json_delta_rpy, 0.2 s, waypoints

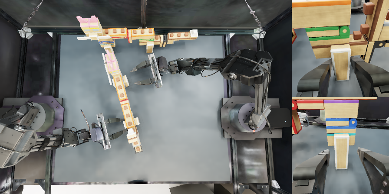R 179 36 79, -26 96 -1, 96 26 1, 48. L -33 79 64, 27 -95 -17, -96 -27 -1, 31. Camera 0 0 850, 11 -2 -99, 0 -100 2

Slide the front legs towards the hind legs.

{"right": {"position": {"x": -4.3, "y": 9.7, "z": -0.3}, "rotation": {"roll": -0.2, "pitch": 0.1, "yaw": 0.1}, "grip": 0.91}, "left": {"position": {"x": 0.2, "y": 0.1, "z": 0.0}, "rotation": {"roll": 0.4, "pitch": 0.1, "yaw": 0.4}, "grip": 0.00}}
